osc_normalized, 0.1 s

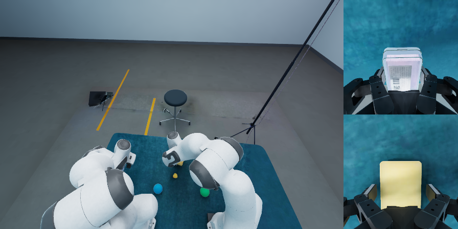R 405 35 27, -2 -13 -99, -95 30 -2, 85. L 287 444 135, 2 35 -94, -100 8 0, 54. Camera -103 57 1121, 67 3 -74, 6 -100 0

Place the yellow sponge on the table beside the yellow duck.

[0.002, 0.001, 0.004, 0.000, 0.000, 0.000, -0.89, 0.000, 0.000, 0.000, 0.000, 0.000, 0.000, 0.66]
